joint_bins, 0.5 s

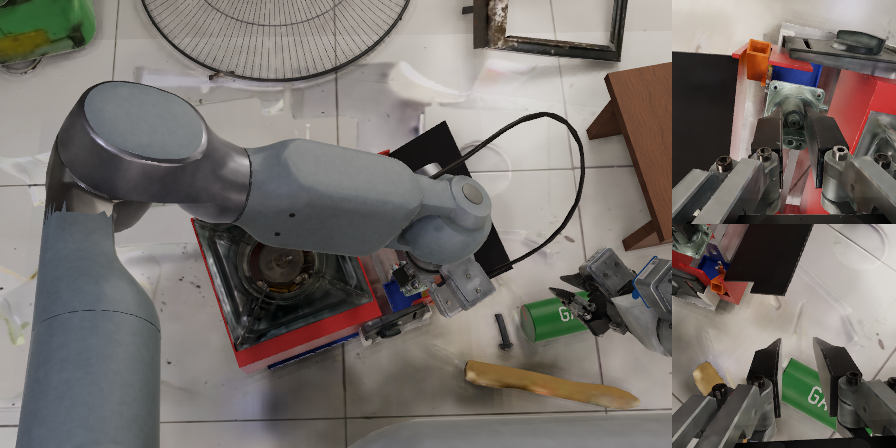R joints -6 6 -81 120 59 -13 7, 310 -249 218, 41 34 -85, 68 -74 3, 22. L joints -11 -84 90 -86 1 25 55, 336 -62 146, -1 -1 -100, -52 86 0, 14. Camera 105 62 1183, 30 -1 -96, -2 -100 0

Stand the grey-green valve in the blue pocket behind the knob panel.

128 128 128 128 128 128 128 56 139 133 121 130 142 127 133 0
